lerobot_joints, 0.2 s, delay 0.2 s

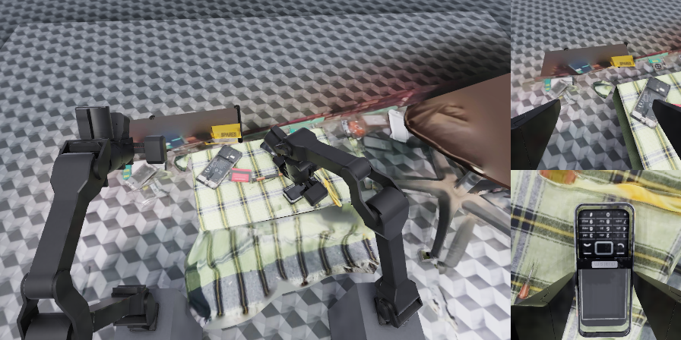R joints 34 121 94 -63 13 91, 353 -118 32, 11 -18 -98, -84 -54 1, 49. L joints -1 70 73 -46 1 0, 349 307 263, 74 -2 -67, -2 -100 0, 86. Camera -122 8 862, 54 1 -84, -2 -100 -3
{"right_j1.pos": 33.7, "right_j2.pos": 121.4, "right_j3.pos": 93.7, "right_j4.pos": -62.8, "right_j5.pos": 12.5, "right_j6.pos": 90.7, "right_grip.pos": 57, "left_j1.pos": -0.5, "left_j2.pos": 70.2, "left_j3.pos": 73.5, "left_j4.pos": -45.6, "left_j5.pos": 0.5, "left_j6.pos": 0.4, "left_grip.pos": 100}

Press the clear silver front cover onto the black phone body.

{"right_j1.pos": 34.9, "right_j2.pos": 118.6, "right_j3.pos": 87.7, "right_j4.pos": -57.2, "right_j5.pos": 14.3, "right_j6.pos": 91.4, "right_grip.pos": 50, "left_j1.pos": -0.5, "left_j2.pos": 70.2, "left_j3.pos": 73.5, "left_j4.pos": -45.6, "left_j5.pos": 0.5, "left_j6.pos": 0.4, "left_grip.pos": 100}
